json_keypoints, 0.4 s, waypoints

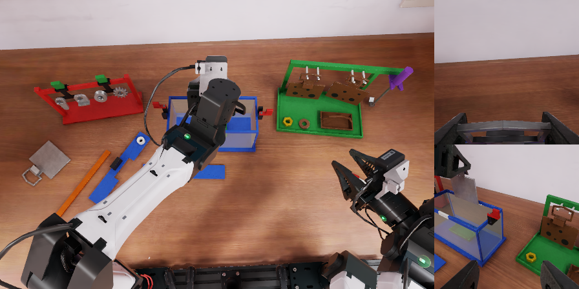R 233 -238 253, 85 48 -20, 49 -87 0, 43. L 442 25 239, 91 -5 -40, -6 -100 0, 54. Camera 72 27 797, 35 -1 -94, -4 -100 0
{"right": {"points": [130.7, -295.6, 277.4, 217.4, -210.4, 252.9, 248.5, -265.4, 253.1]}, "left": {"points": [331.8, 31.0, 287.8, 439.5, -11.8, 239.4, 443.5, 61.9, 239.5]}}

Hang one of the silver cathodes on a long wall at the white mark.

{"right": {"points": [130.7, -295.6, 277.5, 217.2, -209.9, 253.0, 248.8, -265.8, 253.3]}, "left": {"points": [340.0, 29.4, 235.9, 447.2, 8.8, 183.5, 448.9, 41.4, 184.4]}}
